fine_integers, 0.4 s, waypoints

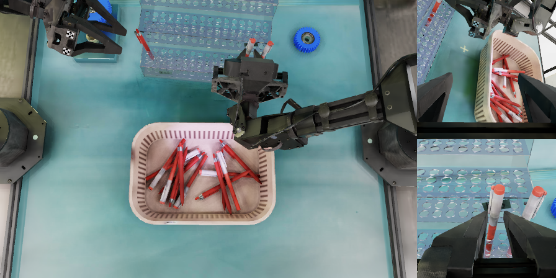R 174 -96 119, 95 -9 -31, -8 -100 2, 15. L 142 157 238, -19 -91 -37, -81 -6 58, 64. Camera -161 6 793, 21 -2 -98, 0 -100 2
17354,-9632,11934,24933,-918,18053,1523,14186,15736,23795,16831,-10416,4508,6380

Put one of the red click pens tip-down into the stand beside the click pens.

15385,-10633,16734,28961,2744,15736,5595,8591,11776,20713,21510,-8883,-2334,6380
